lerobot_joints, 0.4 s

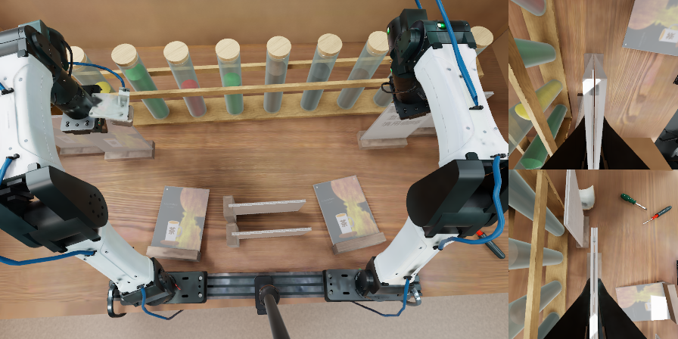R joints 0 115 111 -84 30 85, 384 -342 214, 1 -50 -87, -100 -5 1, 6. L joints 17 116 115 -90 -1 106, 356 369 204, -2 0 -100, -100 -4 2, 6. Camera 62 27 786, 31 -1 -95, -2 -100 0
{"right_j1.pos": -0.3, "right_j2.pos": 115.2, "right_j3.pos": 111.0, "right_j4.pos": -84.1, "right_j5.pos": 29.8, "right_j6.pos": 84.9, "right_grip.pos": 7, "left_j1.pos": 16.9, "left_j2.pos": 115.6, "left_j3.pos": 114.5, "left_j4.pos": -90.0, "left_j5.pos": -0.8, "left_j6.pos": 105.9, "left_grip.pos": 6}

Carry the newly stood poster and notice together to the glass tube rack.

{"right_j1.pos": -1.3, "right_j2.pos": 120.8, "right_j3.pos": 115.5, "right_j4.pos": -81.9, "right_j5.pos": 29.7, "right_j6.pos": 83.8, "right_grip.pos": 0, "left_j1.pos": 16.8, "left_j2.pos": 120.9, "left_j3.pos": 118.9, "left_j4.pos": -88.5, "left_j5.pos": -0.7, "left_j6.pos": 105.7, "left_grip.pos": 0}
